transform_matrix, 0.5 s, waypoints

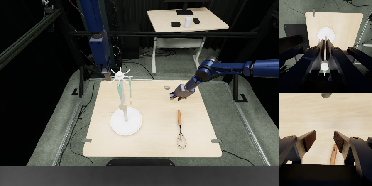R 558 -234 89, 30 14 -94, 2 -99 -14, 44. L 437 136 412, 1 0 -100, 100 0 1, 3. Base. Camera 24 1 803, 63 0 -77, 0 -100 -1
right matrix: 0.954 0.018 0.301 0.558 -0.024 -0.990 0.136 -0.234 0.300 -0.137 -0.944 0.089; gripper: 0.044
left matrix: 0.005 1.000 0.005 0.437 1.000 -0.005 0.004 0.136 0.004 0.005 -1.000 0.412; gripper: 0.003
base: 0.000 0.000 0.000

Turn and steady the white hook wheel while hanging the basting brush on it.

right matrix: 0.990 -0.139 0.023 0.485 -0.139 -0.990 0.010 -0.267 0.021 -0.013 -1.000 0.057; gripper: 0.046
left matrix: 0.006 1.000 0.005 0.437 1.000 -0.006 0.004 0.136 0.004 0.005 -1.000 0.412; gripper: 0.000
